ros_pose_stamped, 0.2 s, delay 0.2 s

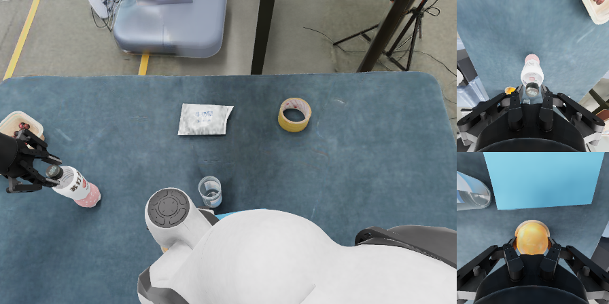R 329 124 29, -1 13 -99, -100 -5 0, 65. L 450 378 209, 4 -36 -93, 99 11 0, 41. Camera 199 -28 871, 41 2 -91, 0 -100 -2
right_pose: {position: {x: 0.3290, y: 0.1243, z: 0.0292}, orientation: {x: -0.725, y: 0.686, z: 0.046, w: 0.045}}
right_gripper: {position: 0.0648}
left_pose: {position: {x: 0.4502, y: 0.3781, z: 0.2092}, orientation: {x: 0.655, y: 0.733, z: -0.122, w: 0.135}}
left_gripper: {position: 0.0412}

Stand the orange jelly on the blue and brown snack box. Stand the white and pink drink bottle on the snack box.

right_pose: {position: {x: 0.3279, y: 0.1241, z: 0.0362}, orientation: {x: -0.724, y: 0.687, z: 0.048, w: 0.043}}
right_gripper: {position: 0.0214}
left_pose: {position: {x: 0.4492, y: 0.3758, z: 0.2198}, orientation: {x: 0.657, y: 0.732, z: -0.123, w: 0.135}}
left_gripper: {position: 0.0002}
